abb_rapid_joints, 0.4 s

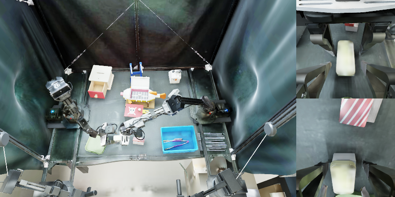R joints 19 53 -44 -4 69 -160, -187 125 17, 0 20 -98, -100 0 0, 57. L joints -52 4 53 88 34 -129, -184 166 38, 1 -72 -69, -100 0 -2, 57. Camera -690 -14 1340, 53 -3 -85, -4 -100 1
T_ROB_R: MoveAbsJ [18.7,52.9,-44.4,-3.9,69.1,-159.6], vmax, fine, tool0;
T_ROB_R: g_MoveTo 57.4;
T_ROB_L: MoveAbsJ [-51.5,3.8,53.3,88.4,34.2,-129.3], vmax, fine, tool0;
T_ROB_L: g_MoveTo 57.5;

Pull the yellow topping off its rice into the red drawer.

T_ROB_R: g_MoveTo 24.3;
T_ROB_L: MoveAbsJ [-51.2,3.2,53.2,88.6,34.1,-129.3], vmax, fine, tool0;
T_ROB_L: g_MoveTo 25.4;
